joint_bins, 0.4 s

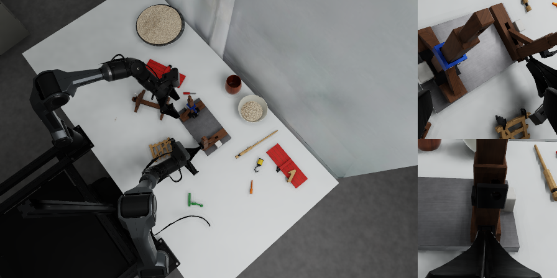R joints 54 125 -52 69 -56 -25, 376 -62 48, 91 -4 -42, -4 -100 0, 0. L joints -10 109 -80 -41 53 39, 411 108 150, 20 -61 -77, -50 -74 45, 99. Camera 259 -277 1132, 16 20 -97, 77 -64 0

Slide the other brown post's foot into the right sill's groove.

118 132 118 123 132 124 0 128 128 128 128 128 128 255
